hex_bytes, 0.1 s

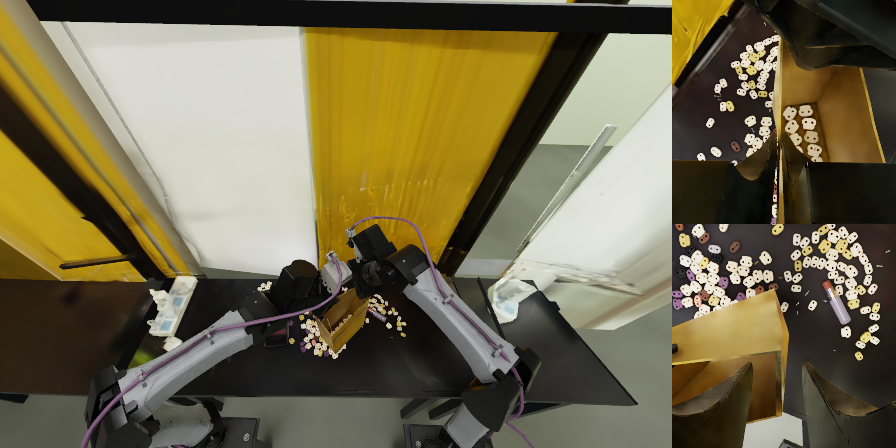R 84 633 356, -24 86 44, 91 5 40, 34. L 11 637 330, 72 51 48, 54 2 -84, 3. Camera 881, 1 72 69, 100 -1 0

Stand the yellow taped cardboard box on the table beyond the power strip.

83B8267598008008009897FD808809800800800FFF
